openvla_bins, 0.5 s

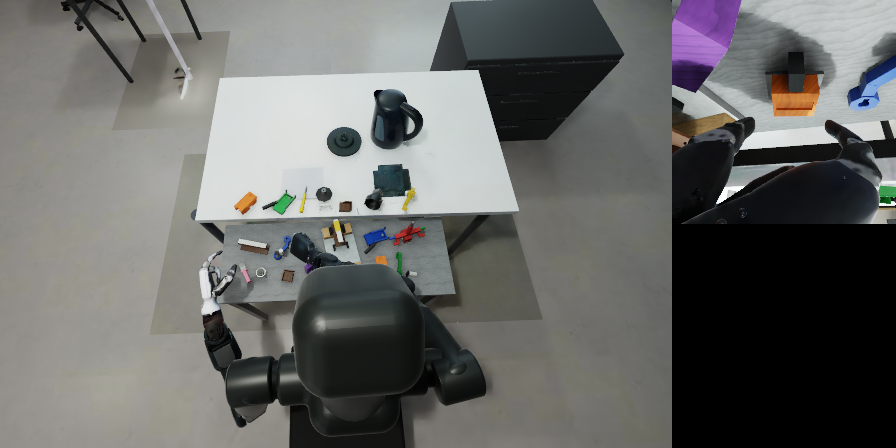R -121 79 1193, 11 -25 96, -98 -16 8, 58, tips -1 91 170, -5 167 181, -10 98 117, -31 99 119, -48 100 120. L -343 115 972, 69 -67 27, -67 -73 -12, 51, tips -8 103 160, -6 176 167, 8 110 110, 33 113 109, 41 114 111. Camera 1092, -2 -40 -92

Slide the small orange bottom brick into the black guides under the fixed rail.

126 126 146 128 128 128 184 128 128 128 128 128 128 128 128 128 128 128 128 128 128 128 128 128 128 128 128 128 141 128 128 128 128 128 128 128 128 128 128 128 128 128 128 128
